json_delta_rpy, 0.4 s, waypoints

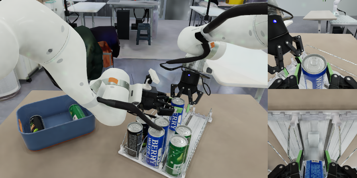R 570 -211 64, -37 22 -90, -52 -86 0, 47. L 504 -175 121, 10 -97 -24, -99 -11 0, 59. Camera -153 9 562, 87 -1 -49, 0 -100 3

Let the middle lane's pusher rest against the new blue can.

{"right": {"position": {"x": 3.0, "y": -3.8, "z": -3.9}, "rotation": {"roll": -0.5, "pitch": -0.3, "yaw": 0.1}, "grip": 0.30}, "left": {"position": {"x": -0.1, "y": 1.8, "z": -2.2}, "rotation": {"roll": 0.5, "pitch": 0.0, "yaw": 0.8}, "grip": 0.76}}
